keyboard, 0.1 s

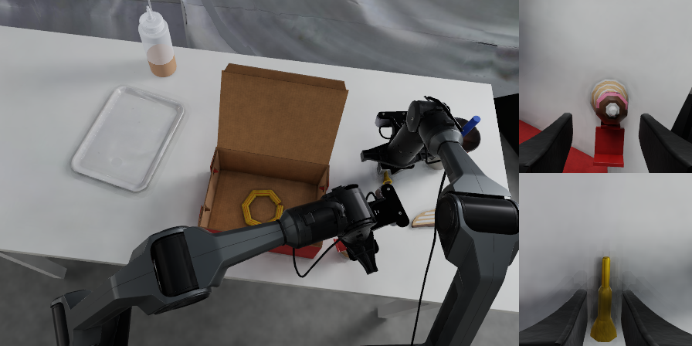R 342 829 396, 0 100 -2, 100 0 6, 25. L 226 745 210, 31 95 11, 30 1 -95, 51. Camera 851, 4 91 41, 100 -5 0

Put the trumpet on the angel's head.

R> i1
